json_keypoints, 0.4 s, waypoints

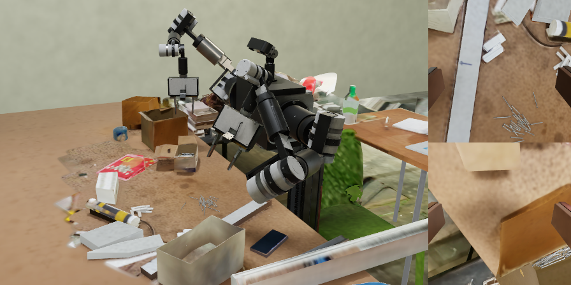R 289 -307 229, -1 0 -100, 92 -40 -1, 73. L 386 434 276, 48 -3 -88, 58 -73 35, 74. Camera 857 1677 822, -32 -88 -34, -94 34 0
{"right": {"points": [290.1, -307.1, 349.3, 246.4, -288.4, 229.6, 331.8, -325.8, 228.9]}, "left": {"points": [328.2, 438.0, 381.5, 413.4, 399.5, 292.8, 358.7, 468.6, 260.1]}}

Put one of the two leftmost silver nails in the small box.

{"right": {"points": [290.1, -307.4, 349.0, 246.2, -288.4, 229.4, 332.3, -326.2, 228.7]}, "left": {"points": [373.9, 331.7, 278.9, 435.1, 302.5, 169.4, 357.0, 352.0, 152.8]}}
